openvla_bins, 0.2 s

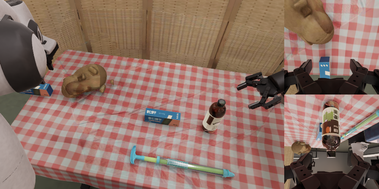R 394 10 766, -86 42 29, 17 76 -62, 85. L -423 -86 881, -3 61 79, -15 78 -61, 79. Camera 811, 0 -63 -78

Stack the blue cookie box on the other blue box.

128 128 128 128 128 128 255 87 122 138 128 127 128 237
